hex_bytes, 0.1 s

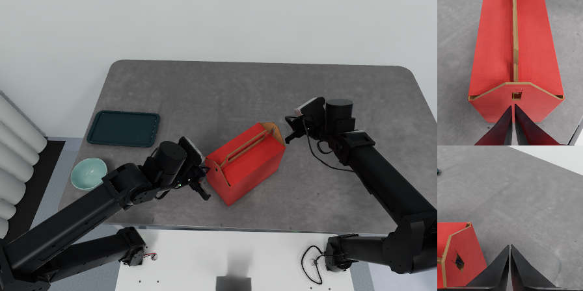R 213 664 509, -52 51 69, 80 1 60, 0. L -40 659 331, 59 66 47, 62 0 -79, 0. Camera 872, -1 85 53, 100 1 0

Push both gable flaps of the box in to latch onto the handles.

800800800800800800FFF7FE7F78098107F27F5FFF
